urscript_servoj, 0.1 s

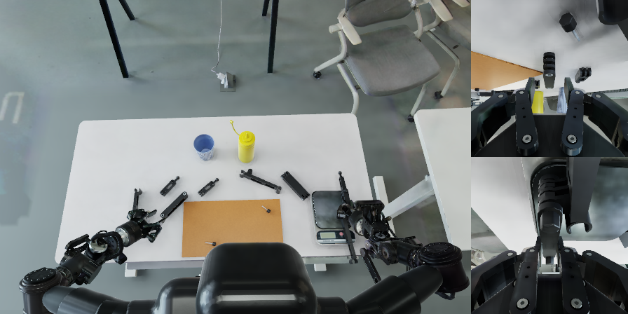R joints 49 -55 -22 82 -74 -20 -11, 378 -405 73, 67 3 -74, -4 100 0, 20. L joints -24 52 -11 -74 -60 -18 15, 335 291 54, 56 -52 -64, 68 74 0, 43. Camera 34 -2 1272, 41 1 -91, 0 -100 -1
servoj([0.8613, -0.9620, -0.3827, 1.4353, -1.2986, -0.3458, -0.1957]) # right
rq_move(197) # right
servoj([-0.4154, 0.9014, -0.1945, -1.2854, -1.0486, -0.3132, 0.2660]) # left
rq_move(129) # left

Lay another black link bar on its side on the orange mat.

servoj([0.8607, -0.9610, -0.3824, 1.4340, -1.2978, -0.3468, -0.1953]) # right
rq_move(235) # right
rq_move(126) # left
